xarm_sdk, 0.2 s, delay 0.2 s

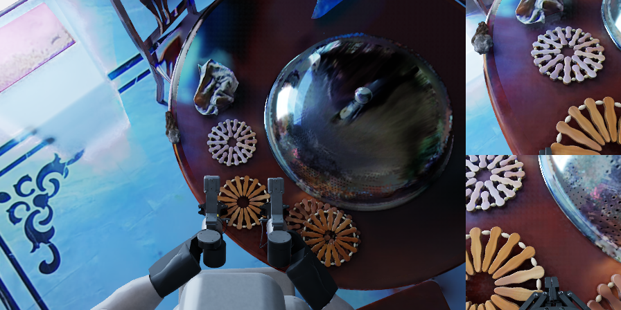R 376 -121 30, 65 -5 -76, -5 -100 1, 0. L 385 66 29, 66 0 -76, -4 -100 -3, 0. Camera 78 7 1272, 35 -1 -94, -4 -100 -1
right.set_servo_cartesian([376.2, -120.7, 29.6, 179.0, -40.4, -2.5])
right.set_gripper_position(0)
left.set_servo_cartesian([385.4, 66.1, 29.0, -177.4, -40.9, -3.8])
left.set_gripper_position(0)

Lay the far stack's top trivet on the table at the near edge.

right.set_servo_cartesian([358.0, -118.7, 11.7, 179.9, -39.8, -2.4])
left.set_servo_cartesian([363.6, 56.5, 10.9, -179.5, -39.9, -2.1])
